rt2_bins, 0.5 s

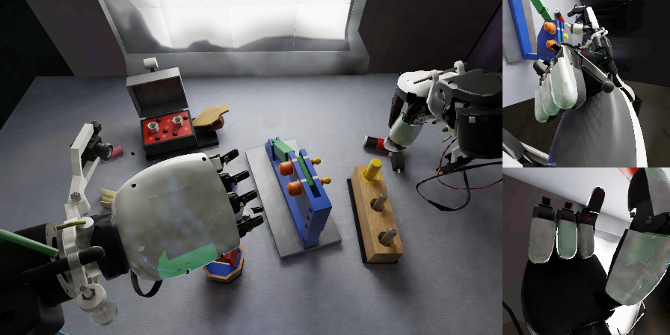R 544 -229 52, 23 63 -74, -94 34 1, 36, tips 47 102 70, 48 41 73, 23 73 8, 36 71 -7, 49 71 -22. L 323 93 168, 16 -23 -96, 31 -91 27, 55, tips 25 -113 78, 26 -31 82, 18 -73 13, 35 -70 1, 50 -70 -13. Camera 166 30 500, 57 2 -82, -2 -100 -4

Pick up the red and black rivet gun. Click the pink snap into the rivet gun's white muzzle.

0 128 128 128 128 128 128 146 128 128 128 128 128 128 128 128 128 128 128 128 128 128 128 164 152 136 107 136 193 90 128 128 128 128 128 128 128 128 128 128 128 128 128 128 128
